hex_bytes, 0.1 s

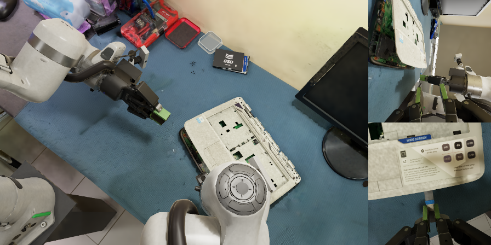R 68 710 30, -2 100 0, 51 1 -86, 12. L -54 638 227, 81 26 -53, 33 -94 3, 33. Camera 803, 0 95 32, 100 0 0

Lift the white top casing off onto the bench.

800800800800800800FF086D77282E7A48757D29F9
